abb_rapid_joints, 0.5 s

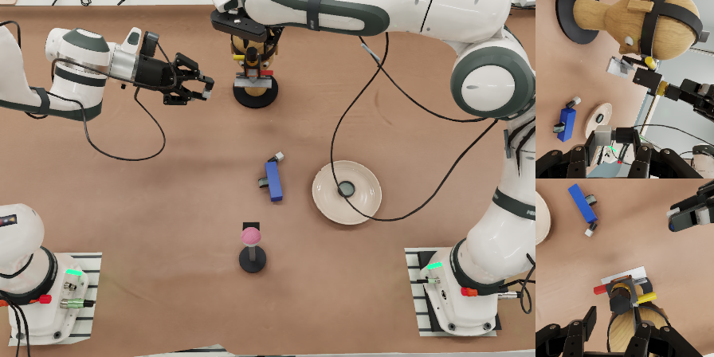R joints 18 40 47 -66 -34 97 -97, 512 -8 312, 7 -3 -100, 37 93 0, 50. L joints 20 3 -45 -137 -89 125 24, 425 122 257, -1 -91 -42, 33 -40 85, 48. Camera -202 -9 1072, 42 -2 -91, -3 -100 1
T_ROB_R: MoveAbsJ [18.2,40.1,46.8,-66.4,-34.2,96.7,-97.0], vmax, fine, tool0;
T_ROB_R: g_MoveTo 50.2;
T_ROB_L: MoveAbsJ [19.7,3.3,-45.1,-136.9,-89.1,125.2,24.1], vmax, fine, tool0;
T_ROB_L: g_MoveTo 48.4;

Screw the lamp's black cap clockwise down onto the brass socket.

T_ROB_R: MoveAbsJ [19.0,42.6,47.5,-63.3,-31.9,94.7,-98.6], vmax, fine, tool0;
T_ROB_R: g_MoveTo 49.8;
T_ROB_L: g_MoveTo 8.1;
